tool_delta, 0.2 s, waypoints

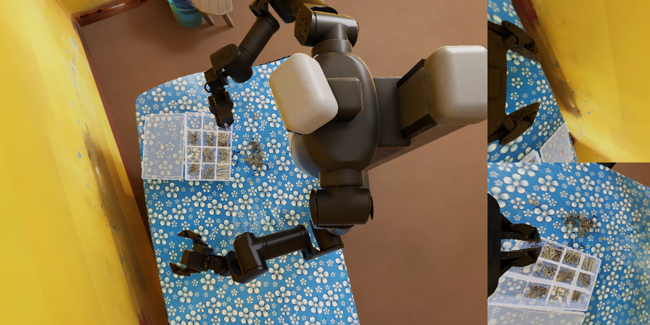R -74 1371 398, 10 93 -34, -95 -1 -31, 11. L -257 1305 -73, -80 57 19, 25 2 97, 92. Camera 1433, 0 98 18, 100 0 0

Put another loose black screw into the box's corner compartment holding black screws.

R555489517489507526499
